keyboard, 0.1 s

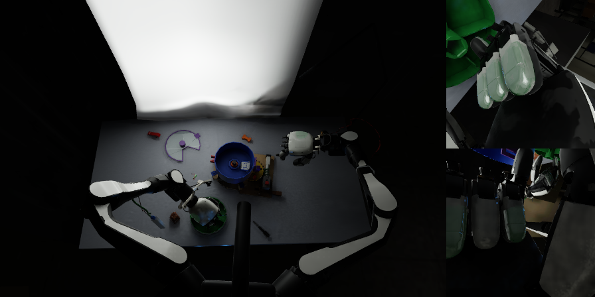R 264 1061 441, -34 74 -58, 93 20 -30, 35, tips 43 100 66, 49 43 74, 19 76 -1, 32 72 -13, 47 73 -29. L -69 1156 253, 0 100 0, 74 0 -67, 45, tips 12 -106 68, 18 -38 75, 9 -76 -4, 27 -74 -14, 44 -77 -30. Camera 1209, 0 91 42, 100 0 0

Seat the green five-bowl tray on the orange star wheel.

R> z5 L> f3 z5
